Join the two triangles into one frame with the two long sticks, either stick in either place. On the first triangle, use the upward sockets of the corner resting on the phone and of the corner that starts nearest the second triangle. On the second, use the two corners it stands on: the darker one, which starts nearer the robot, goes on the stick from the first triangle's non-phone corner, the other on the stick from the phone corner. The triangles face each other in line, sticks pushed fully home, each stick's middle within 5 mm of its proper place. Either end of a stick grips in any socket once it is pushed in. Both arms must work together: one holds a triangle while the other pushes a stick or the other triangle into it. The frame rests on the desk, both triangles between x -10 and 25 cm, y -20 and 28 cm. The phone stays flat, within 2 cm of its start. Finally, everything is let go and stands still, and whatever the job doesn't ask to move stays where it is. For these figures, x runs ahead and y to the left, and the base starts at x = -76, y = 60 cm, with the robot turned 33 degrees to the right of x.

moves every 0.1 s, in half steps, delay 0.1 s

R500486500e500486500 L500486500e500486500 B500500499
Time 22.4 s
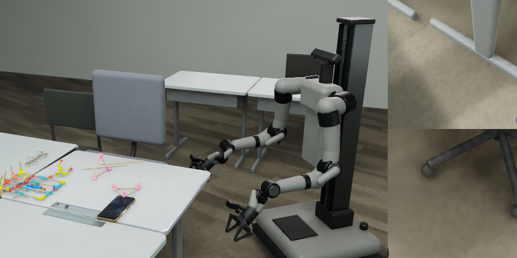C520 R494756764427568487465480591089e607701793 L535756635434568468471516594089e643700680

R498470499e501472498 L501470498e500472500
R498458499e501460498 L501458498e500460500
R500456500e501456498 L501456498e500456500
R500454500e500456500 L501456498e500456500
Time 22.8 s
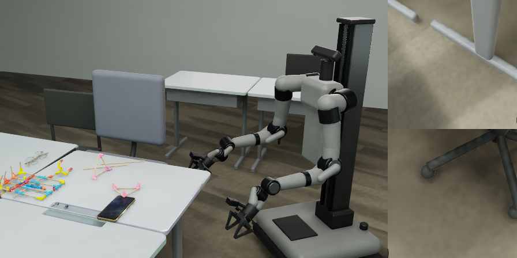C520 R494752764427568487465480591089e607697793 L535751635434568468471516594089e643696680

R500454500e500456500 L500456500e500456500
R498454499e501456498 L500456500e500456500
R498454499e501456498 L501456498e500456500
R498454499e501456498 L501456498e500456500
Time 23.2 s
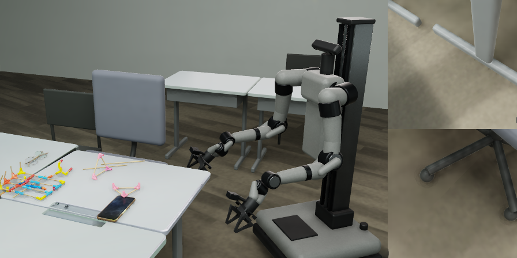C520 R494745764427568487465479591089e607690793 L535744635434568468471516594089e643689680

R498454499e501456498 L500456500e500456500
R500456500e501456498 L500454500e500456500
R501456498e500456500 L501454498e500456500
R498454499e500456500 L501456498e500456500
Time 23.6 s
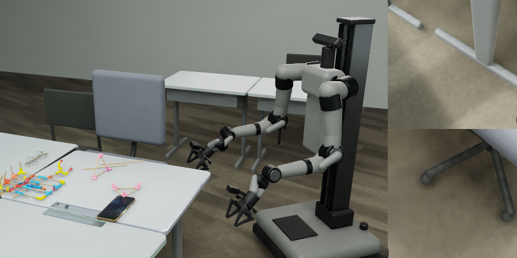C520 R494738764427568487465479591089e607683793 L535737635434568468471516594089e643683680

R498454499e501456498 L500456500e500456500
R500454500e501456498 L500456500e500456500
R500454500e501456498 L501456498e500456500
R498454499e501456498 L501456498e500456500
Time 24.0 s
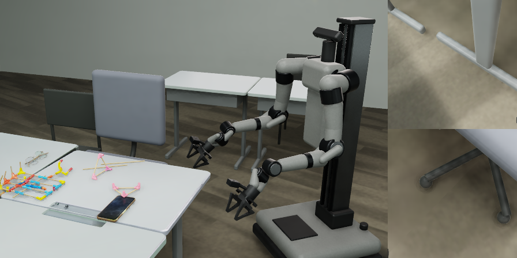C520 R494731764427568487465479591089e607676793 L535731635434568468471516594089e643676680

R499454497e499456497 L500454500e500456500
R499454497e501456498 L500456500e500456500
R498464499e501466498 L503466499e500466500
R498478499e501480498 L503480499e500480500
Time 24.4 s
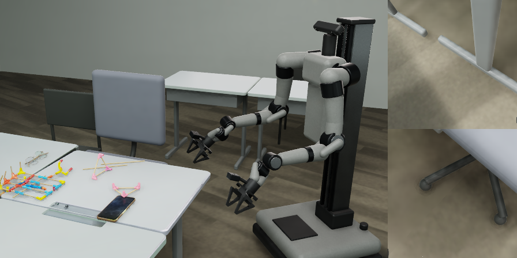C520 R494724764427568487465479591089e607670793 L535724635434568468471516594089e643669680

R500490500e501490498 L500492500e500490500
R500496500e501492498 Le498492499
R498496499e499494497 Le500494500
R500496500e499494497 L505500497e500494500
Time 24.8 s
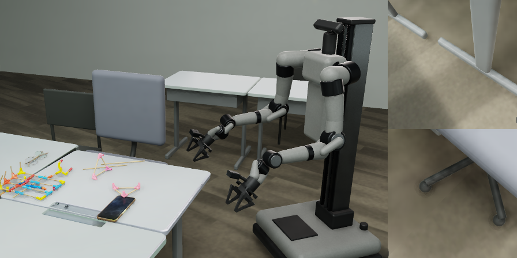C520 R494722764427567487465479591089e607668793 L535722635433567468471516594089e643668680

L503500497
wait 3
R503478499498496499500 L503480511501506498500
R506458500497492501500 L506466521501514498500
R513424498493484502500 L506434540501526498500
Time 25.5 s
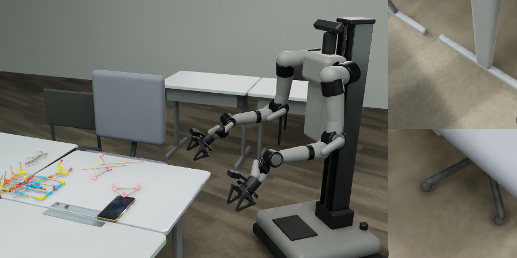C520 R494719763427567486464480591089e608668795 L536720636434568469473516595089e645667678

R522406499492478499500 L514422553500534494500
R522396505494476500500 L517414556501538492500
R520394504493476502500 L518414554501538492500
R519400500491476501500 L518412554501538492500
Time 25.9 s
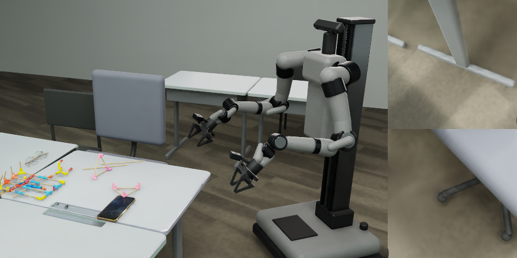C520 R498700762430565471450485585089e610665805 L538704646431571486496516599089e652664670

R520408498492476499500 L513406555500540494500
R504444493494476500490 L505414548499536496500
R490474486491474501490 L502428545497532495500
R484494491494478500495 L500448538499526496500
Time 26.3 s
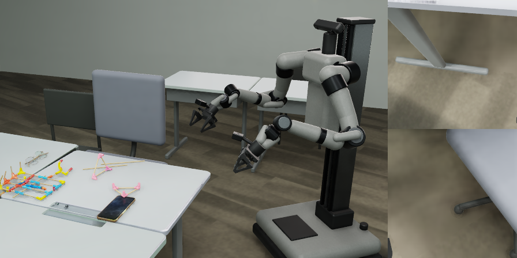C520 R500685761436563455437490577082e608661813 L540688656433574504522514597089e654656658

R480502485492476499488 L491452541499528496495
R470502475489468503488 L484454549500534494495
R480504485493480502494 L486466535501524498500
R480504485494480500489 L481462525498522499495
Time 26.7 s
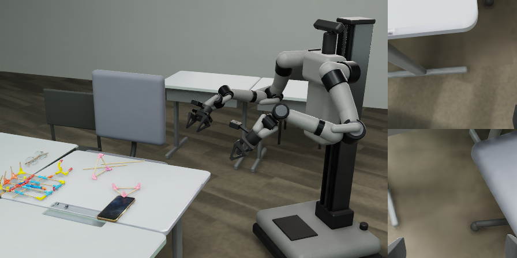C520 R495685758445559441424494565066e603656816 L539679666438577518542513590084e650647651

R473504474489470501489 L480466546502532494495
R464506475487466502481 L471446556499540496491
R464502475489466503488 L467436548498538499494
R473502480491474503489 L470444547499538497492
